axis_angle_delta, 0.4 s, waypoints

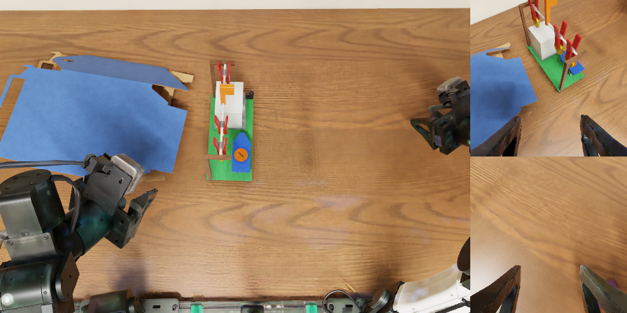R 400 -367 118, 59 43 -68, 56 -83 -3, 49. L 210 191 270, 64 -45 -62, -57 -82 1, 50. Camera 53 36 883, 32 0 -95, 0 -100 0

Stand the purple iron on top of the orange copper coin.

right position: 2.4 -8.3 -0.9; rotation: -0.05 -0.03 -1.00 14.4; gripper: 5.0
left position: 0.0 0.0 0.0; gripper: 5.0
